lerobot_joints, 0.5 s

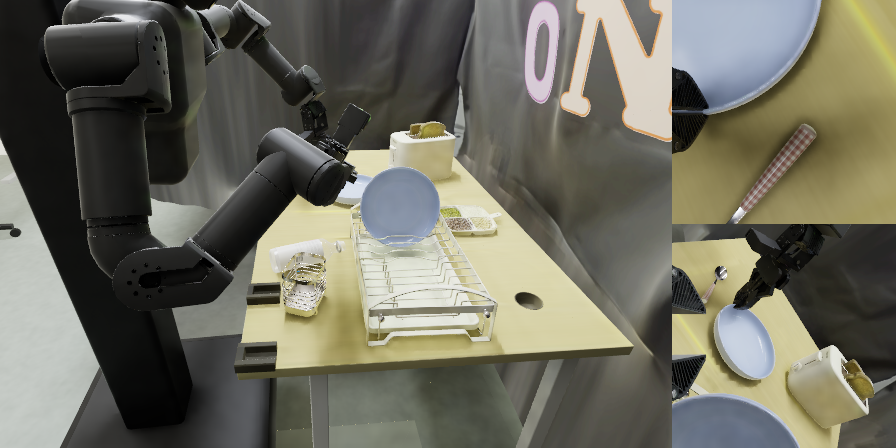R joints -7 -28 12 -135 -56 66 19, 358 41 258, 22 90 -37, 82 -38 -42, 32. L joints 59 100 18 -92 -14 -15 -31, 338 483 39, 15 -9 -98, -85 49 -18, 3. Camera 269 -828 614, 7 86 -50, 100 -8 0
{"right_j1.pos": -6.7, "right_j2.pos": -28.4, "right_j3.pos": 12.5, "right_j4.pos": -134.6, "right_j5.pos": -55.9, "right_j6.pos": 66.0, "right_j7.pos": 18.7, "right_grip.pos": 30, "left_j1.pos": 58.9, "left_j2.pos": 100.5, "left_j3.pos": 17.5, "left_j4.pos": -91.9, "left_j5.pos": -13.5, "left_j6.pos": -15.0, "left_j7.pos": -30.6, "left_grip.pos": 3}

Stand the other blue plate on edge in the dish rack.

{"right_j1.pos": -6.7, "right_j2.pos": -28.4, "right_j3.pos": 12.5, "right_j4.pos": -134.6, "right_j5.pos": -55.9, "right_j6.pos": 66.0, "right_j7.pos": 18.7, "right_grip.pos": 30, "left_j1.pos": 42.4, "left_j2.pos": 82.9, "left_j3.pos": 22.3, "left_j4.pos": -97.0, "left_j5.pos": -21.1, "left_j6.pos": -23.1, "left_j7.pos": -52.0, "left_grip.pos": 0}
